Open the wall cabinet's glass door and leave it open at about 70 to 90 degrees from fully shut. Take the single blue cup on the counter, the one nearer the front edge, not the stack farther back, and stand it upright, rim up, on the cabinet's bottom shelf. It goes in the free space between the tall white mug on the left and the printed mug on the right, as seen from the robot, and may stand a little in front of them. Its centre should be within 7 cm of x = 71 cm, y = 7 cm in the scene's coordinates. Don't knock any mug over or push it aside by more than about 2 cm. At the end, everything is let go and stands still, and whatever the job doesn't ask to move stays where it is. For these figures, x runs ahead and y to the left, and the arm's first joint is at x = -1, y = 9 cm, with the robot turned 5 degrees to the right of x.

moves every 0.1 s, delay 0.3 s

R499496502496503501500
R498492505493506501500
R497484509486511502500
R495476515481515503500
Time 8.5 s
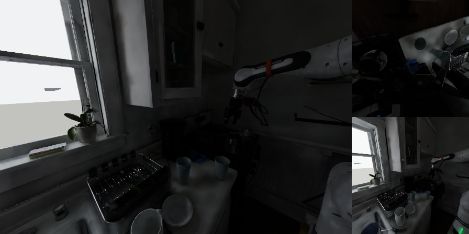C513 R586554416479598493417479449087e642489308

R493470521476518503500
R492467526473520503500
R491466529471521503500
R491466531470522503500
R490466531470521502500
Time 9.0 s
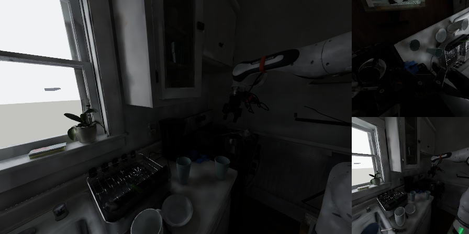C513 R585546417472593476411465470087e635489319

R489465530470521501500
R487464529470521501500
R485464528471521501500
R484464526471520501500
R483464524471520500500
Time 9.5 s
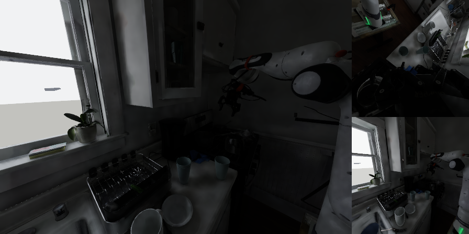C513 R581535423457578454411455508087e625493339

R480463522471519500500
R478463519471519500500
R474462516471519501500
R471460513471519501500
R469458510470520502500
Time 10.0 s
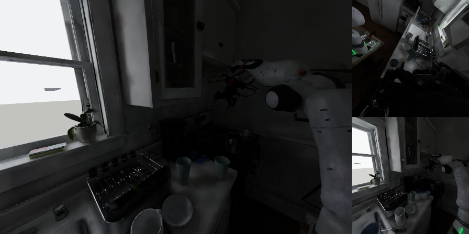C513 R572520432436552443423463552087e622503357

R467457510470520502500
R468460510473520503500
R470463508474519504500
R476469504479516503500
R481473501483513503500
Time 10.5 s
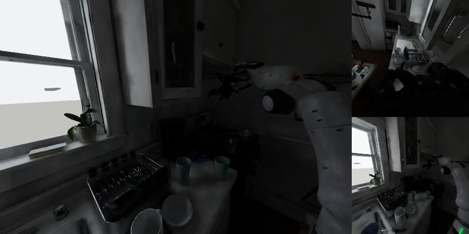C513 R561507437422531446439484578087e623506361

R488480499488509503500
R492486498492506503500
R496490498495504502500
R496492498496503502500
R496492499497503502500
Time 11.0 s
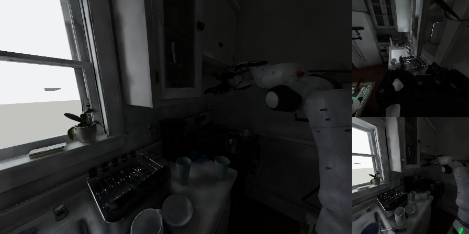C513 R555501439415521452450497587087e622503357

R496492499497503502500
R497493498498503501500
R498495498
R499497499
hold
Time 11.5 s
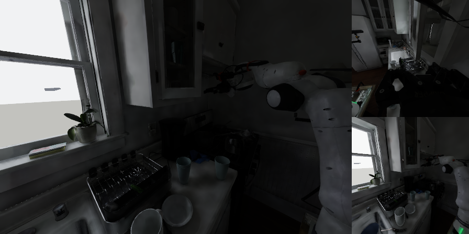C513 R554499439414518453452500588087e622502356

hold
R500503501
R500502501
hold
hold
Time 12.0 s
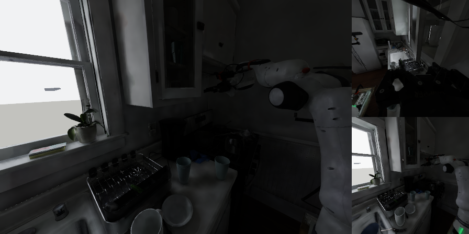C513 R554498438413517454454500589087e623501354

R492500495
R484500488
R472498479
R464498470
R462498466
R464498464
R478499466
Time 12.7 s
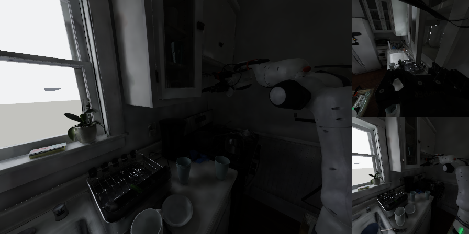C513 R547498435413517454453500588087e622499350

R490500468
R505501469
R515502470
R523503463
R527503456
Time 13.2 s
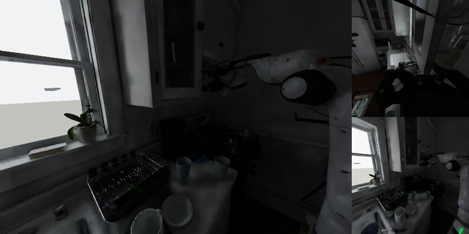C513 R536496423413518453453501588087e622494340

R528503447
R527502441
R523502437
R520503435
R516503434
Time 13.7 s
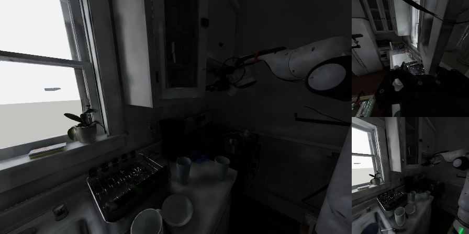C513 R544496410413518453453502588087e630490326

R513504434
R508504435
R505504436
R502504440
R500504444
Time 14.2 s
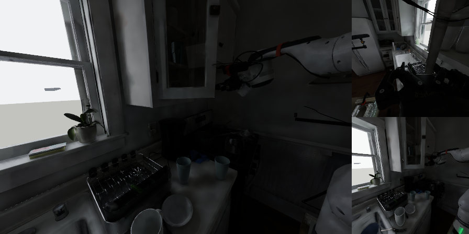C513 R549496387413517453452501588087e641489306

R498503452
R497502458
R497501465
R496500470
R495498476
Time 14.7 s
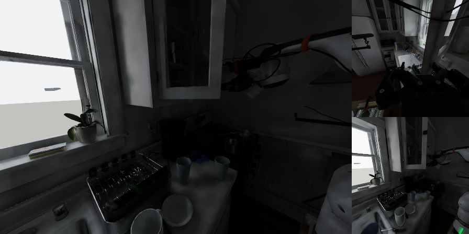C513 R547497367414518453452500588087e649493289

R495496479
R495495483
R495495486
R495494488
R495494489
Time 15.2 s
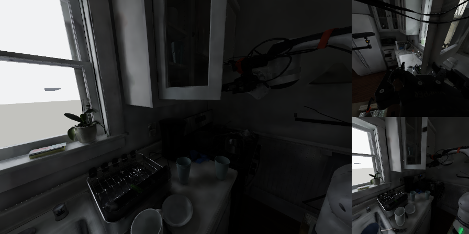C513 R545498356414519453452500588087e653497280

R496493493
R498493497
R499493500
R500493502
R499492503
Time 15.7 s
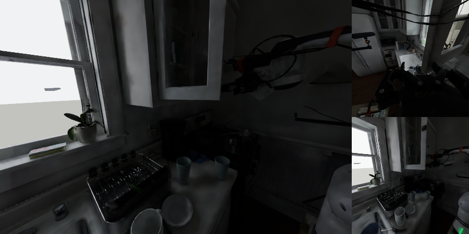C513 R543498352414519454453500588087e654499277

R500493503
R500495502
R500496502
R501497502
R501498502
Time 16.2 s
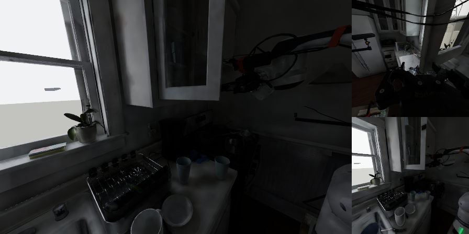C513 R543497352413518454453500588087e655499276

R501499502
hold
hold
hold
hold
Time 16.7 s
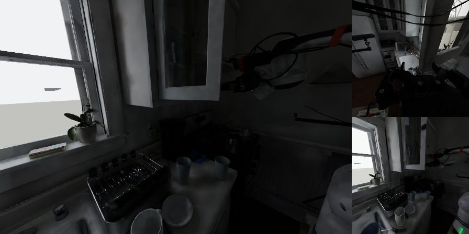C513 R543496352413518454454500589087e655499276

R507508504
R514515508
R527528514
R539540517
R547554520501501501500
R550562522501504501500
R548569521501508501500
R545572519501511501500
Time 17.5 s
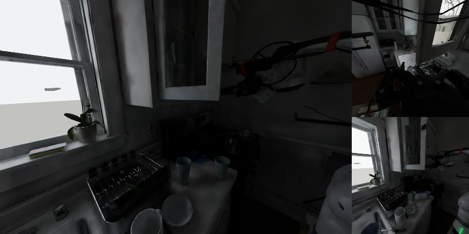C513 R552504359412518457456501590087e654499277

R542573517502513501500
R540574517503515501500
R538574518503517501500
R538574518503517501500
R537575518503517501500
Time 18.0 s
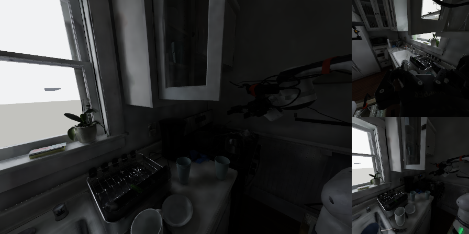C513 R569529372406518471471503596087e653499275

R537575518503517500500
R536576520503517500500
R535577521503516500500
R533579520502515499500
R530581520502514499500
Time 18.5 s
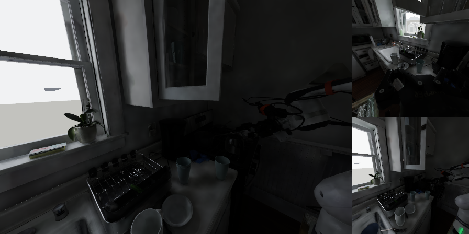C513 R584555382402517496496502600087e650499274

R523584518502512499500
R517586517502511500500
R506590513501507499500
R497594509501503498500
R490590505
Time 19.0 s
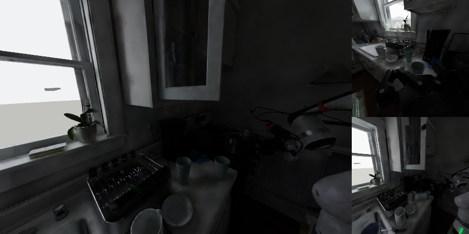C513 R595579390403517516516501599087e648494287

R488582503501497497500
R490565502501496498500
R493551502501496499500
R495532501502497499500
R495517500502497500500
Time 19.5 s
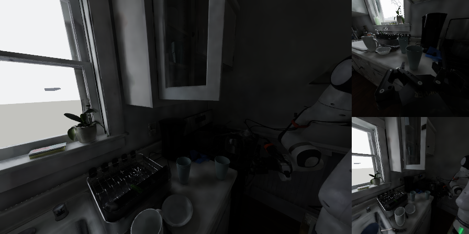C513 R594610393404517523523501597087e640490325

R495505499503498500500
R494499498503498501500
R494496497503498501500
R493496497503498502500
R494497497
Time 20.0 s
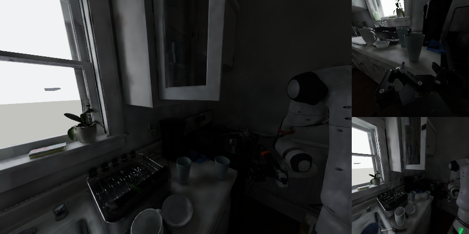C513 R595619394404520521522502598087e632495343

R496498497e501499499
R498500498e502499498
hold
R502501499
R503501500
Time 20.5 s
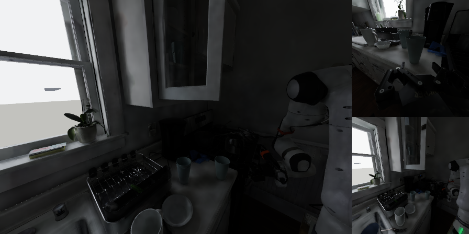C513 R593618394404517520520500598087e632495343

R502501500
hold
hold
hold
hold
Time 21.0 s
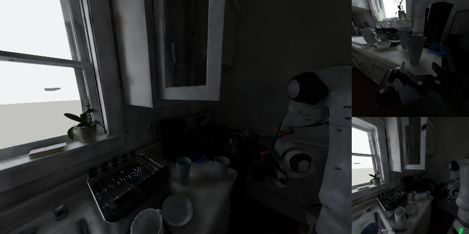C513 R593618394404517520521500598087e632495343

hold
hold
R492502502
R483504504
R472507507
R465510508
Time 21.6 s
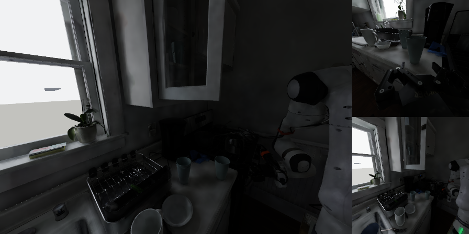C513 R593618394404517520520500598087e632495343

R466511507
R469510506
R475508506
R478506507
R479504508
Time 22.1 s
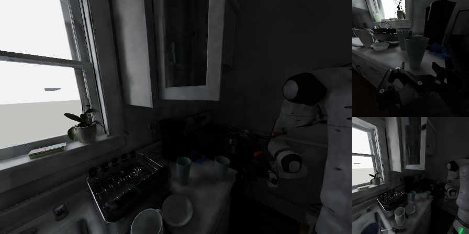C513 R582619396403516521521500598087e628496345

R479503508
R479503507
R479503507
R480503507
R480503506
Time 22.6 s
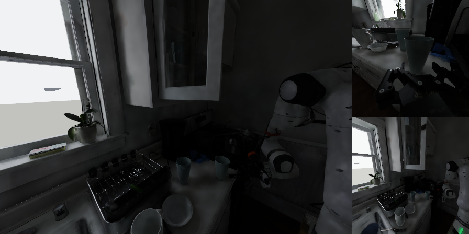C513 R574620397404516521521500598087e625496345

R481503506
R482503505
R487502505
R491502505
R495502505
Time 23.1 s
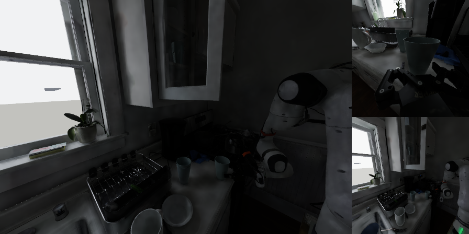C513 R568620398403516521521499598087e623496345

R496502505
R496502504
R496502504
R496502503
R498501503
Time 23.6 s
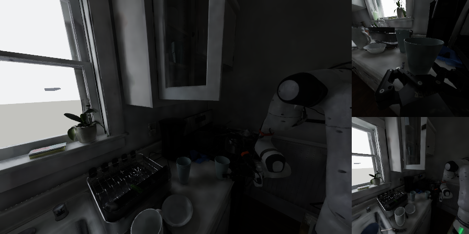C513 R567620398404516521521499598087e622496345

R499501502
hold
hold
R502500500
hold
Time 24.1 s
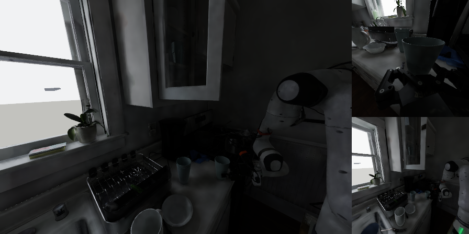C513 R565621399404517520520500598087e621496345

hold
hold
hold
hold
R500499499500500500460
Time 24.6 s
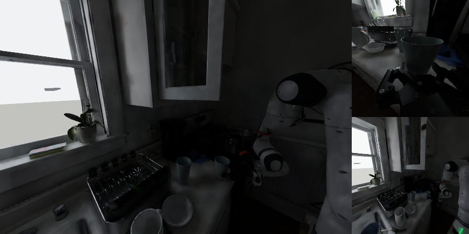C513 R566621400404518520520500598087e621496345

R500499499500500500460
R500499499500500500460
R500499499500500500460
R500499499500500500460
R500499499500500500460
R500499499500500500460
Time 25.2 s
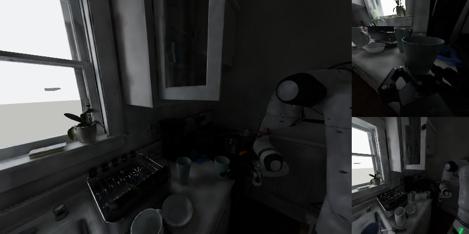C513 R566621400404518520520500598070e621496345

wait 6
R500488499
R500478499
R500458500
R501441499
R501427499
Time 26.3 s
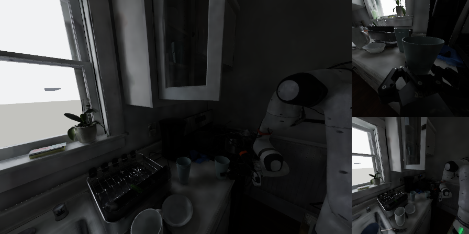C513 R565620400404518520521500598070e623495341

R500418498
R498416499
R496417500
R491418504
R488419507
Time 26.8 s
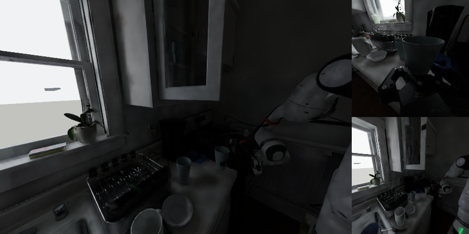C513 R565598402404518520521501598070e636490320

R485420513
R483420519501498498490
R480421525501497498490
R478422528501497498490
R475425530501498497490
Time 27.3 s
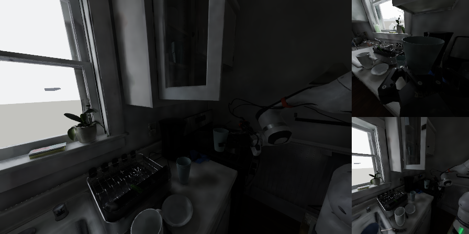C513 R561571404403516521521501598070e648491298

R472427531500498497490
R470428530500499496490
R468428529500500496490
R465429527500502496490
R463431525500504496490
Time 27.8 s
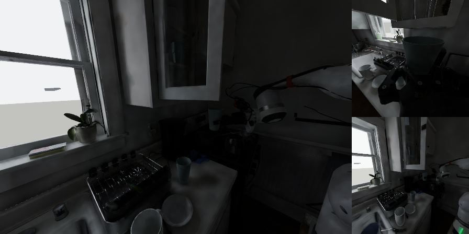C513 R554540413403514519520500598070e650492292

R463439522500504496490
R464446520499505497490
R470461518499504497490
R475473517499503497490
R481488515500501496490
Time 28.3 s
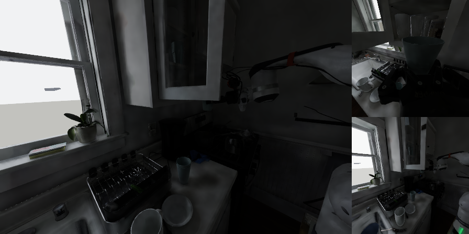C513 R545511418404515524524500597070e648492292

R486498513500500496490
R488504512500500496490
R490506510500499497490
R490506509500499497490
R490506508500499497490
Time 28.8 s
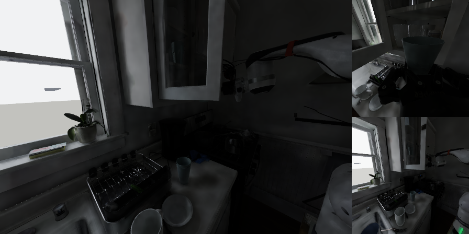C513 R540500420405515528528501596070e645491294

R491505507
R493503506
R497501504
R500500502
R503499500
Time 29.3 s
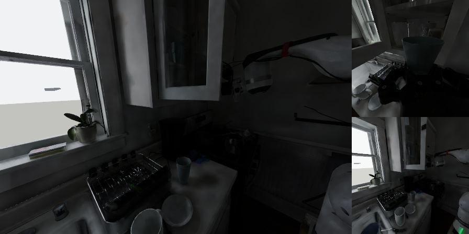C513 R538502422405517527528500596070e644490295

R503499498
R502499497
R501500496
R501500496
R501500496
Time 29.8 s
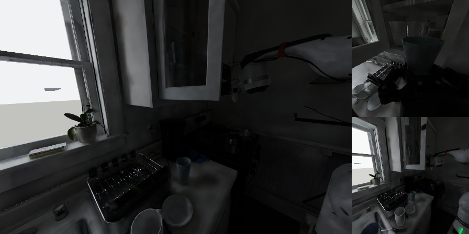C513 R537502424405518527528500596070e642490297

R502500497
R501500497
R501501497
R501502497
R501502498
R500502498
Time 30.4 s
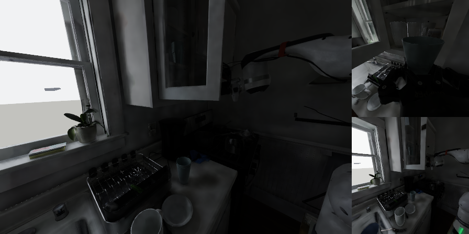C513 R537501423405518528528500596070e642490296

hold
hold
hold
hold
R495491503
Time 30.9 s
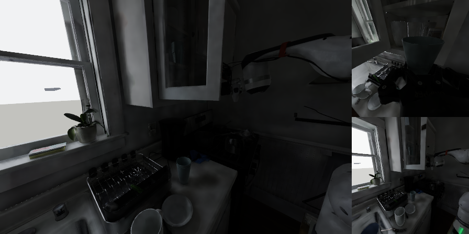C513 R537502423405518527528500596070e643490296

R489483505
R479469509
R470459513
R458459520
R449464526
R443477531
R440488534
R438496535
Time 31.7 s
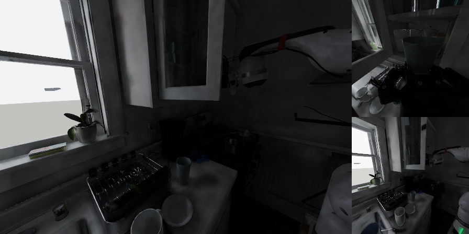C513 R530491422405517525526500597070e640489299

R438500534
R440500531
R443499529
R453497525501503501490
R462497522501503501490
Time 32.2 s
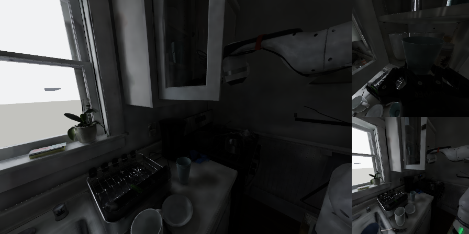C513 R511488428405519525525500597070e630488310

R471498519501503501490
R476500516501503501490
R481504513
R484507511
R487509510
